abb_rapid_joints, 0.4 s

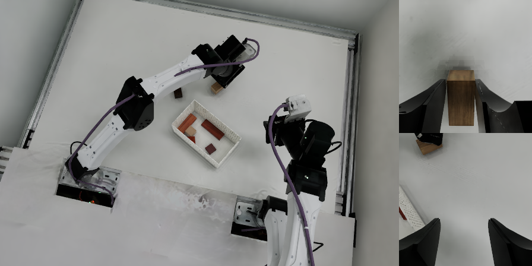R joints -5 43 37 -24 -26 -14, 266 -253 205, 79 39 -48, 44 -90 -1, 52. L joints -41 152 142 -51 -2 -4, 448 -82 43, 38 -29 -88, -60 -80 1, 29. Camera -31 -84 998, 26 5 -96, 21 -98 0
T_ROB_R: MoveAbsJ [-5.3,43.2,37.1,-24.0,-26.4,-13.7], vmax, fine, tool0;
T_ROB_R: g_MoveTo 51.8;
T_ROB_L: MoveAbsJ [-41.2,151.9,142.2,-51.0,-2.3,-3.7], vmax, fine, tool0;
T_ROB_L: g_MoveTo 29.0;

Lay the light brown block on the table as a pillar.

T_ROB_L: MoveAbsJ [-41.1,151.9,140.3,-48.9,-2.2,-4.4], vmax, fine, tool0;
T_ROB_L: g_MoveTo 13.3;
